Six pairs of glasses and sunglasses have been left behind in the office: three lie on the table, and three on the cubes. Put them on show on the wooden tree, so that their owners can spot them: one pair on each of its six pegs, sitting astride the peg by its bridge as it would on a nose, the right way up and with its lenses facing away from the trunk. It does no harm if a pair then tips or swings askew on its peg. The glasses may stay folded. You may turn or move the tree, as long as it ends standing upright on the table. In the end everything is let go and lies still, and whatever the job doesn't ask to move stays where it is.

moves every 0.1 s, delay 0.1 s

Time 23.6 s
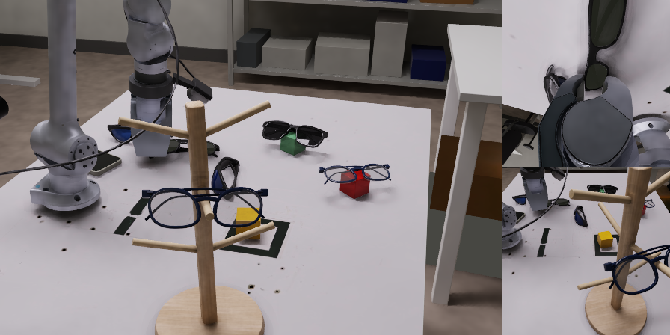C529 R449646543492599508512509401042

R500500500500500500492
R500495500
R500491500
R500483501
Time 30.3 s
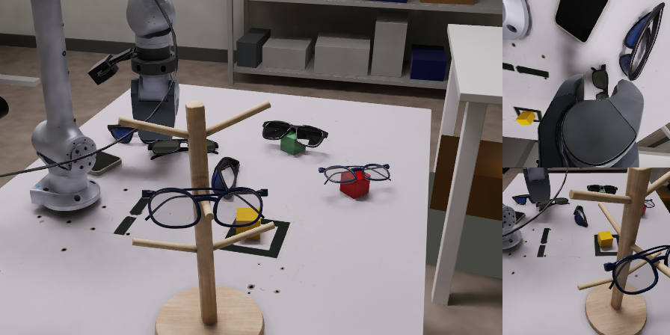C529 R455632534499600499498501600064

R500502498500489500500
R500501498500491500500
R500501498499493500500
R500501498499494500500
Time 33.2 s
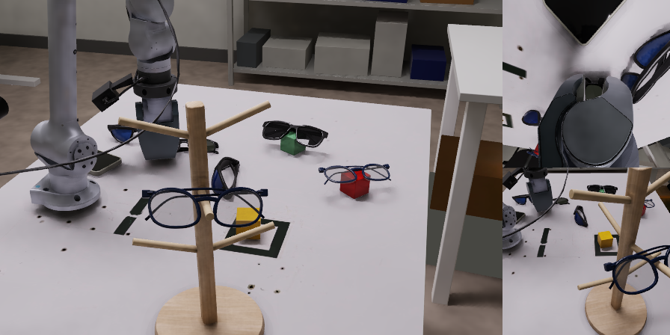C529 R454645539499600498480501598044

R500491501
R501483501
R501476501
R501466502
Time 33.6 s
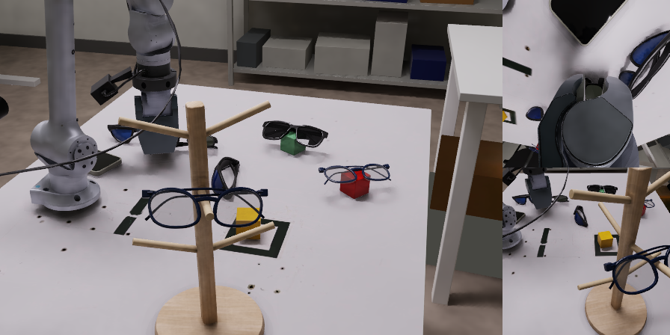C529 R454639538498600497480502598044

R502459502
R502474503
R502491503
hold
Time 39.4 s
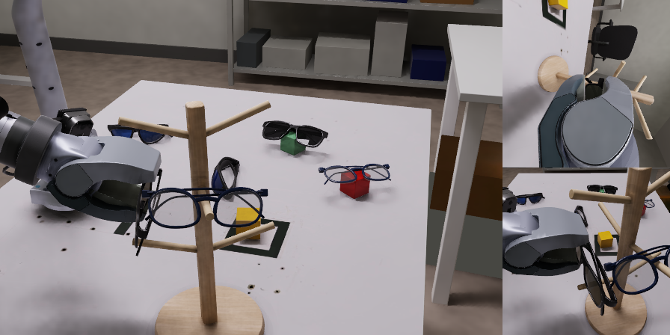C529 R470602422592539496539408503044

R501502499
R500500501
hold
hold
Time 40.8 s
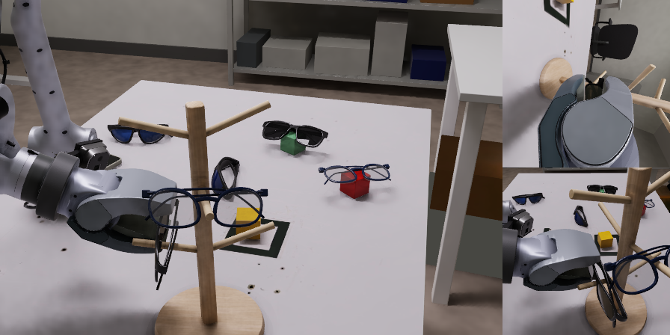C529 R476613422592539497539408503044

R501503501
hold
hold
hold
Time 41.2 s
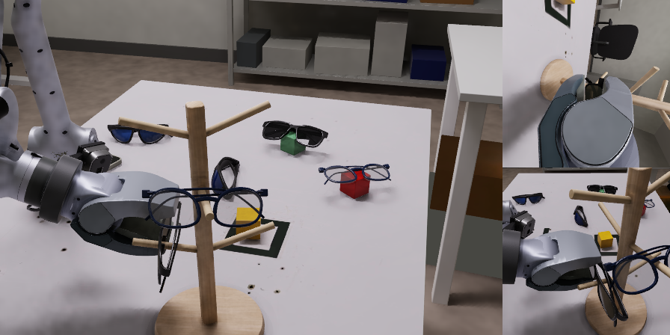C529 R476614422592539497539408502044

hold
R501502500
R501503500
R500503501
R500503500
R500503500
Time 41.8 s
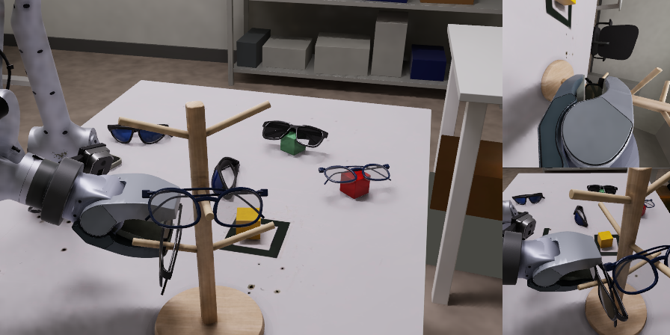C529 R476615422592539497539408502043

R500503500
R500503500
R500503500
R500500500
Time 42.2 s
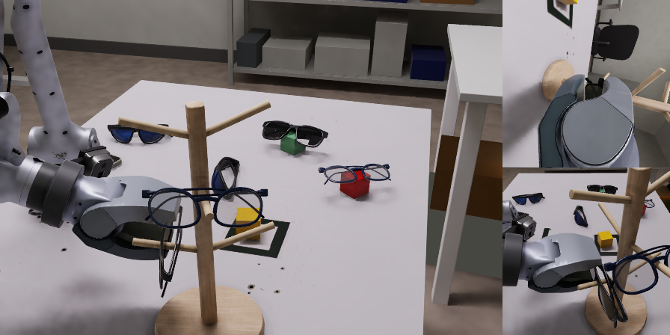C529 R476615422592539497539408503043

hold
hold
hold
R500501500500500500514
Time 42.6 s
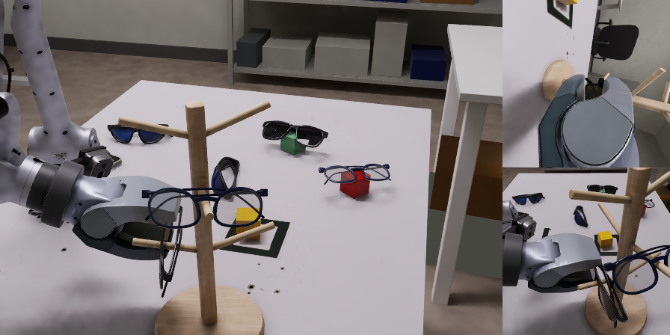C529 R476615422592539497539408502043

R499502500500500500511
R499503500500500500507
R499503500
R499503499
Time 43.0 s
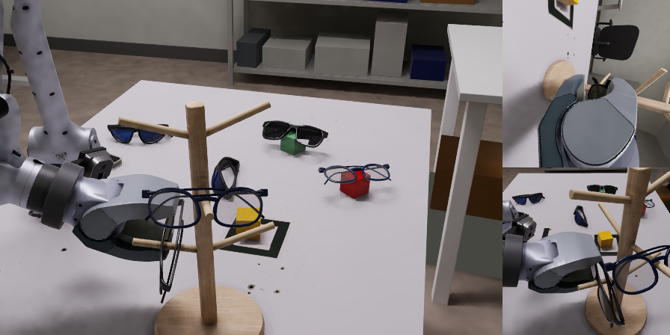C529 R476616423592539497539408502053

R498502499
R499501499
R499501499
hold
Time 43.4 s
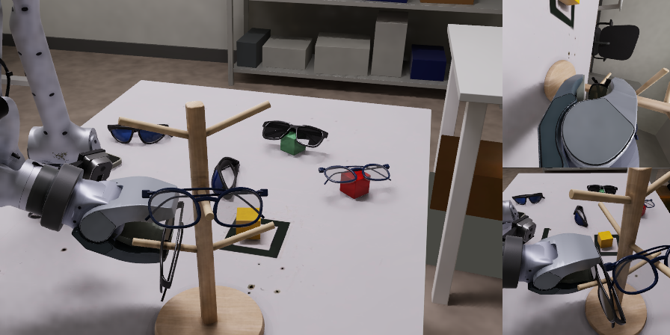C529 R476617422592539497539408502053

hold
hold
R500500500499500500510
R500500500499500500510
R500500500500500500506
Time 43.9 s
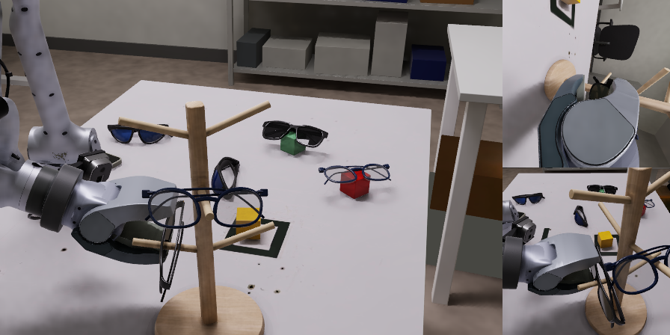C529 R476617422592539497539408503062

hold
hold
hold
hold
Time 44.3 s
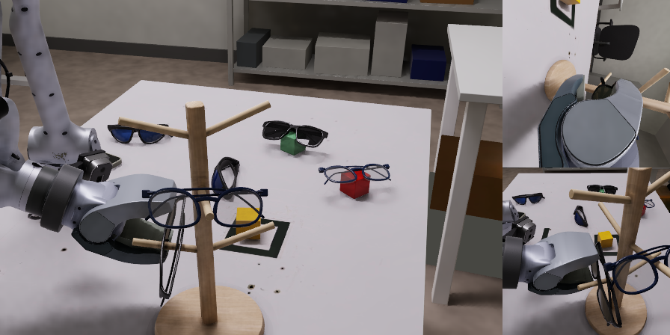C529 R476617422592539497539408502062

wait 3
R498499501500500501500
R492498505501501505500
R484497509501502509500
R478494514502502512500
R474492520503502514500
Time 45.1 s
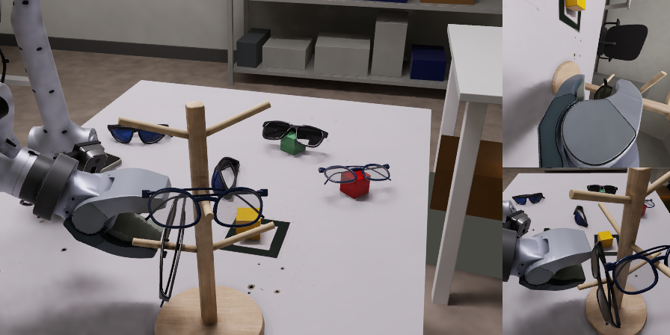C529 R470616427586550497550414499062

R474490524503501513500
R476490526503501512500
R481492523502500510500
R489494515501500506500
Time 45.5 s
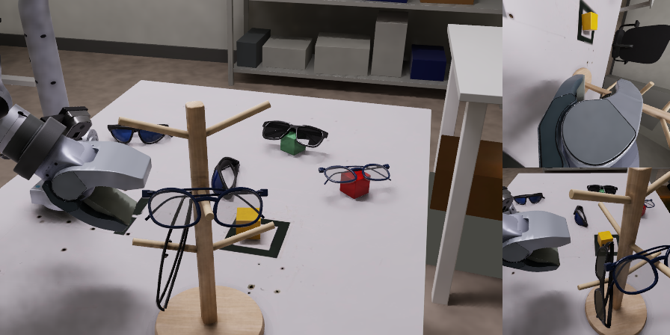C529 R460613437576565499565424495062

R495497505
hold
hold
hold
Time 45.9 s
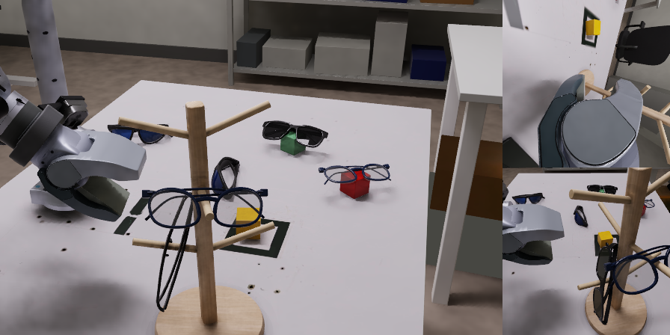C529 R459612438575567499567426495062

hold
R501501501
R503502504502498501500
R506505508505497503500
R509507510507495505500
R511509514508493507500
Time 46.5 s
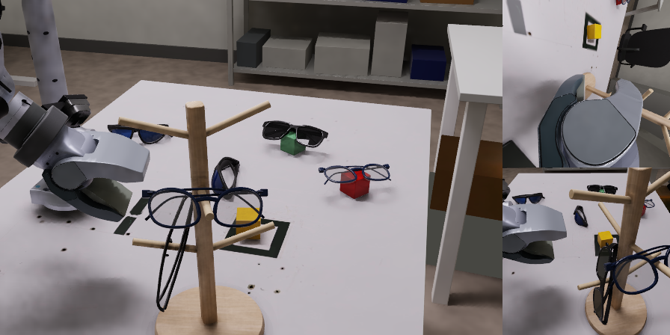C529 R460614441571570506570429493062

R513511517509493508500
R514513520509492510500
R513514523510490513500
R513514525510489515500
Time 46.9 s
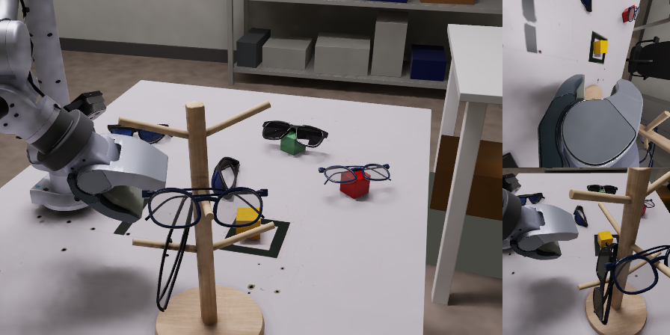C529 R465619449558578523581442491062

R513514526508489516500
R512515528507489518500
R510515528505488520500
R509514528502487521500
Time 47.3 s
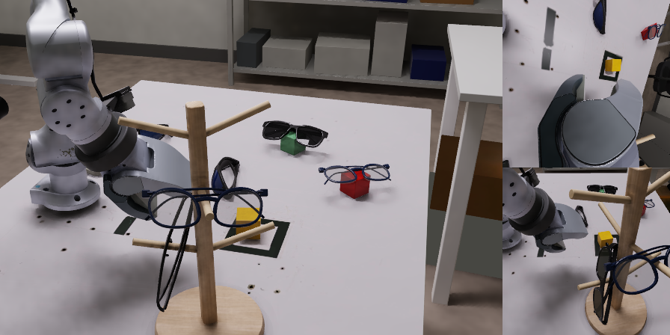C529 R468625459531587538594467498062

R509513527499487521500
R508512526497487521500
R507510524494488520500
R508509523490488519500
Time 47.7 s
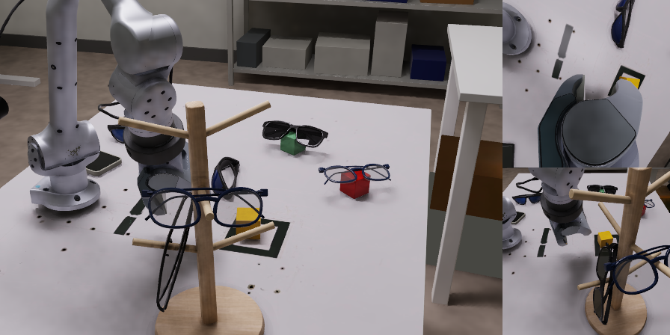C529 R471630468497593536599498514062

R509507522487487517500
R511506521485486515500
R512504521483487512500
R514502521482487509500
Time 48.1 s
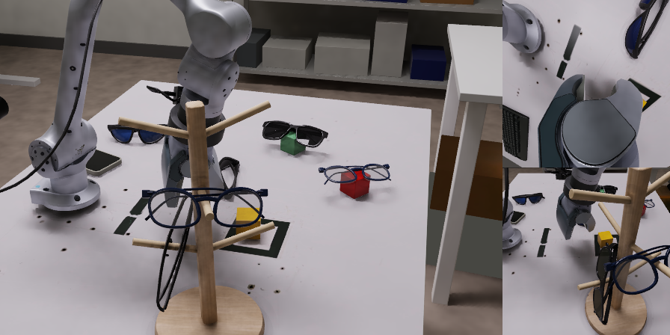C529 R474633475471595512593526525062

R516500522481487506500
R517499523481487504500
R517498524482487501500
R518497525483487498500
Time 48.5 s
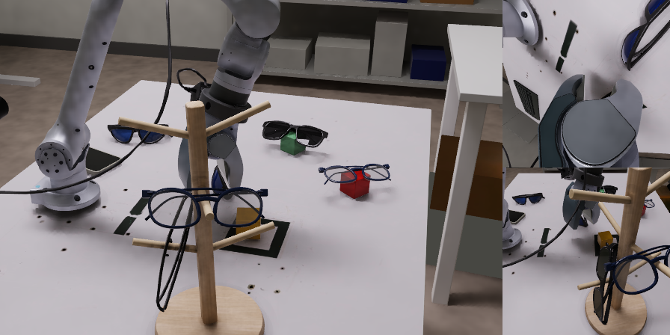C529 R481632483466592479587539530062

R518496527484488496500
R517495527485489494500
R515495527487489494500
R513495527489490494500
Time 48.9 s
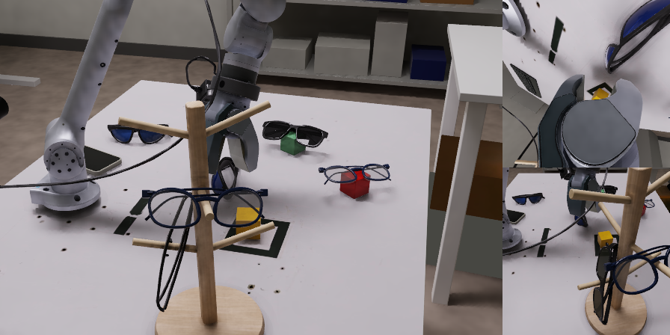C529 R488630492478586455585540534062

R511495525491491493500
R509495523493492493500
R506496519494494495500
R504498514496496496500
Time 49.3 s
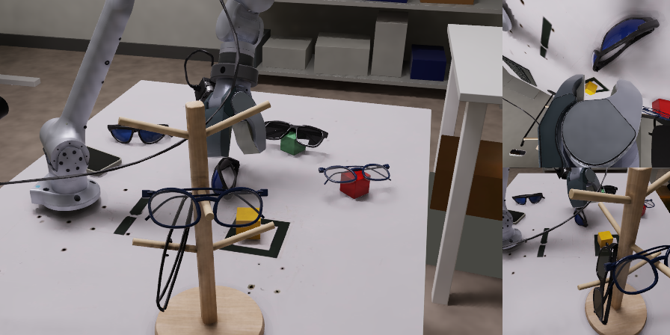C529 R492627501491582443585536538062

R503499509498497498500
R501500504
hold
hold
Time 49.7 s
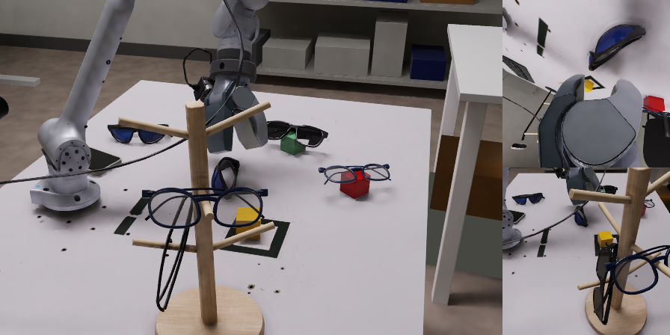C529 R493627503494581442585535540062

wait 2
R501508496
R502525487
R500536479
R497529480
R497513489
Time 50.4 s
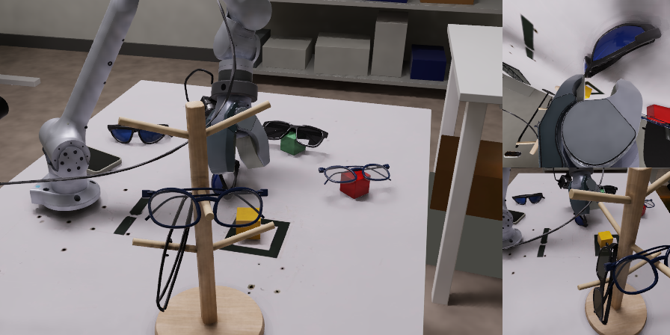C529 R493638497494581442585535540062

R499503497
hold
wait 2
R501500500501500500492
R502501501501500500492
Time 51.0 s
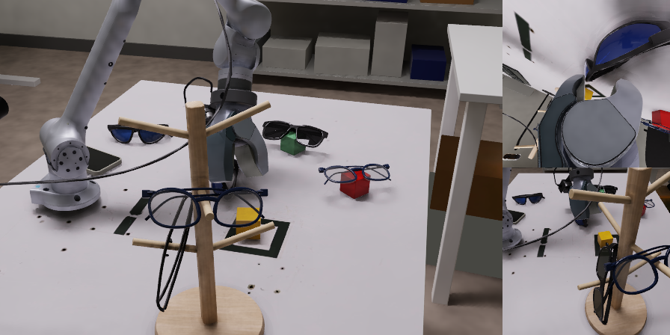C529 R493639496494581442585535540060

R502501501500500500484
R502501501500500500484
R502500501500500500484
R501500501500500500484
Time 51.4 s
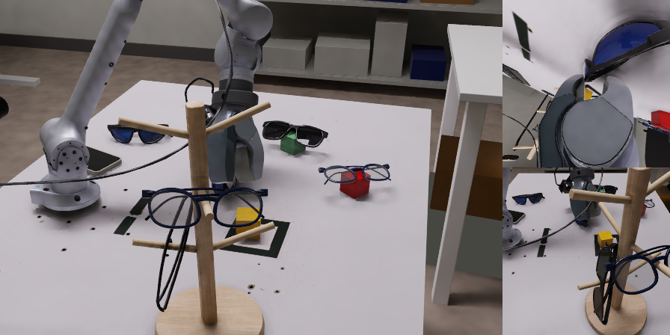C529 R494640497494581442585535540039

R500500501500500499484
R500500500500500499484
R500499500501500500484
R500499500501500500487
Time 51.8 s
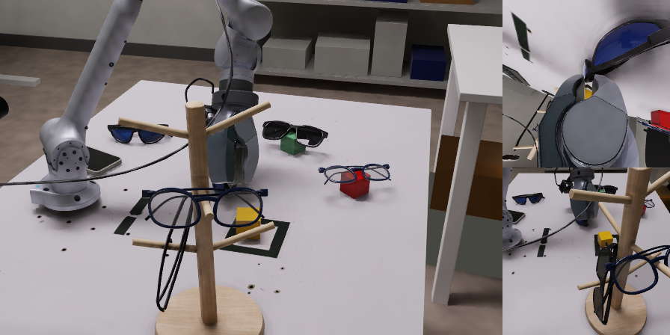C529 R494640497494581442585535540015

R500500500500500500490
R500500500500500500492
R500500500500500500493
R500500500500500500495
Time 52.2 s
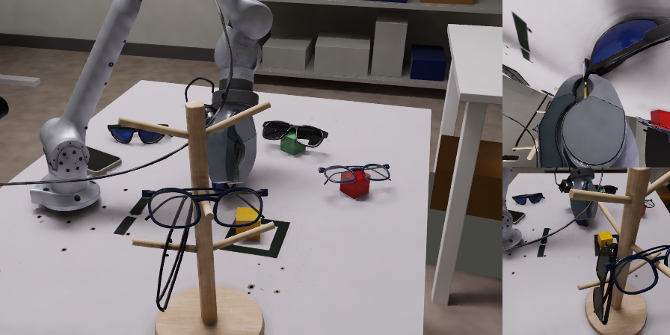C529 R494639497494581442585535540008

R500496500500500500495
R500491500
R501483501
R501477501
R502467501
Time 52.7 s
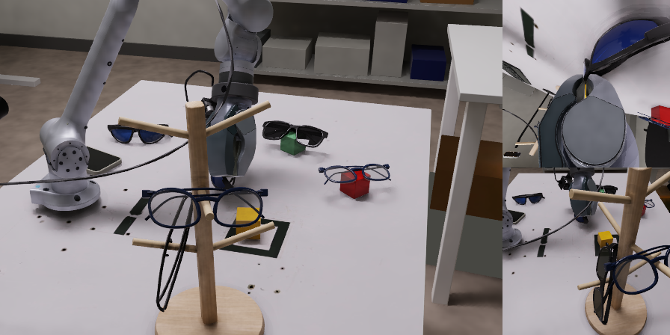C529 R494633497493581442585535540008

R501459501
R502474501
R502492501
hold
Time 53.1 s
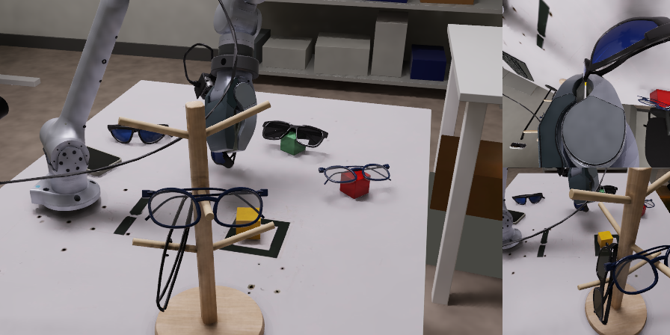C529 R494623497494581442585535540008

hold
R501499499
R504498497503501500493
R509495493507502500493
R515491488511504499493
R520487482513505498493
